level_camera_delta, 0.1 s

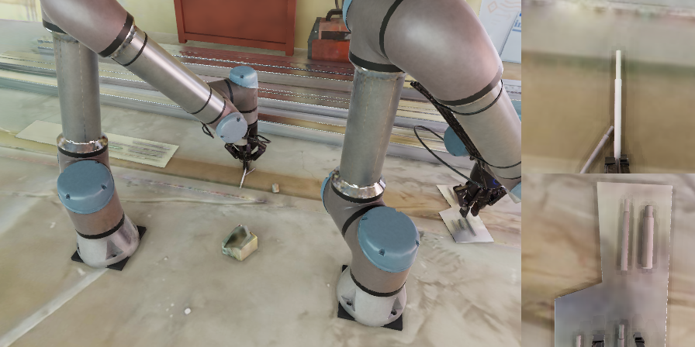R 557 755 718, -1 100 0, 100 1 6, 24. L -50 781 950, 0 100 -1, -99 0 17, 4. Camera 795, 0 65 76, 100 0 0

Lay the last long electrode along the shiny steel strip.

R495489513500493499499 L500500500500500500496
